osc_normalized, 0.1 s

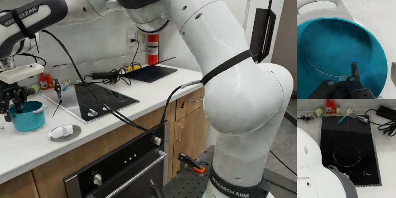R 662 296 259, 0 1 -100, -46 89 1, 42. Camera -107 419 587, 64 -67 -39, -72 -69 0

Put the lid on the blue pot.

[-0.036, -0.029, 0.059, 0.000, 0.000, -0.080, 0.05]
